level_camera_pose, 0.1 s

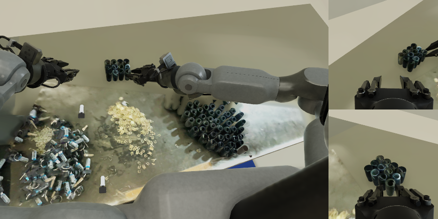R 31 817 578, -60 67 43, 61 3 79, 29. L -166 733 514, 34 69 64, 87 3 -49, 44. Camera 869, 18 87 46, 98 -20 0
R508704394440567543561503579029 L459683378534569564587503451044

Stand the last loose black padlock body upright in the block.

R514696390440567544561502580035
